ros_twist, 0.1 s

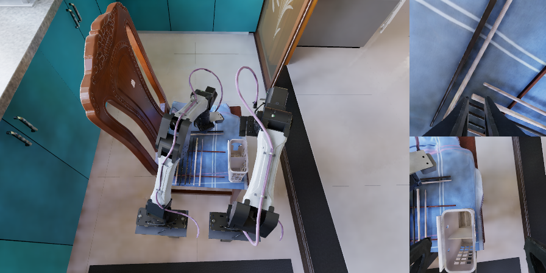R 282 -201 311, 46 -1 -89, -3 -100 0, 90. L 414 2 70, 1 -2 -100, -86 -51 0, 15. Camera -140 -36 970, 50 3 -87, 6 -100 0

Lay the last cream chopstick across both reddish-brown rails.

right_twist: {linear: {x: 0.000, y: 0.000, z: 0.000}, angular: {x: 0.00, y: 0.00, z: 0.00}}
right_gripper: {position: 0.090}
left_twist: {linear: {x: 0.011, y: -0.006, z: 0.004}, angular: {x: -0.03, y: -0.04, z: -0.71}}
left_gripper: {position: 0.014}
